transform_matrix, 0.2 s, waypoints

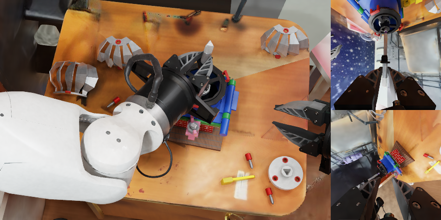R 384 -185 193, 51 75 -42, -62 -2 -79, 30. L 459 -52 274, 77 -54 -33, 59 80 6, 12. Camera 95 19 924, 39 -1 -92, -2 -100 0
right matrix: 0.600 -0.616 0.510 0.384 -0.658 -0.018 0.752 -0.185 -0.454 -0.787 -0.416 0.193; gripper: 0.030
left matrix: -0.229 0.592 0.773 0.459 0.243 0.803 -0.544 -0.052 -0.943 0.063 -0.328 0.274; gripper: 0.012

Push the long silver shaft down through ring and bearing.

right matrix: 0.600 -0.617 0.510 0.384 -0.658 -0.018 0.753 -0.185 -0.456 -0.787 -0.416 0.193; gripper: 0.031
left matrix: -0.219 0.578 0.786 0.466 0.166 0.816 -0.554 -0.053 -0.962 0.009 -0.274 0.273; gripper: 0.000
